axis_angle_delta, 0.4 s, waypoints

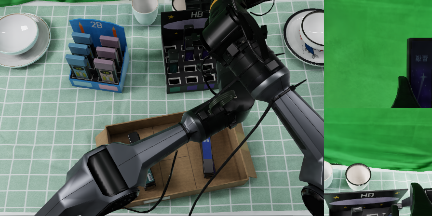R 482 -111 321, 84 -11 -53, -1 -98 19, 22. L 485 -120 249, 100 1 -6, -2 98 -18, 38. Camera 4 -2 851, 39 2 -92, 1 -100 -1

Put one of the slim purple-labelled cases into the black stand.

right position: -0.2 0.0 0.7; rotation: 0.67 0.59 0.46 3.9; gripper: 0.0
left position: -6.4 -0.3 0.5; rotation: -0.19 -0.70 -0.69 0.5; gripper: 3.9
